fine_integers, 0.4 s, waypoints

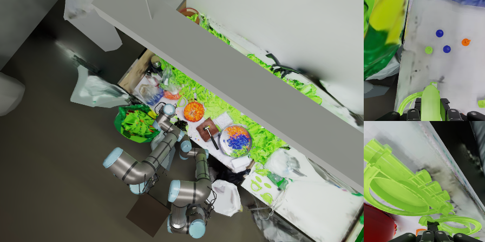R 554 305 21, 47 58 -67, -78 63 0, 0. L 551 373 43, -1 0 -100, 99 11 -1, 29. Camera 454 199 1499, 7 5 -100, 57 -82 0
55421,30530,2104,-10124,21178,4529,24,55071,37344,4295,-20891,-23390,55,2898

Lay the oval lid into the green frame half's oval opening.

55407,30530,2122,-10128,21172,4531,0,53899,35611,3535,-21718,-22622,36,1856
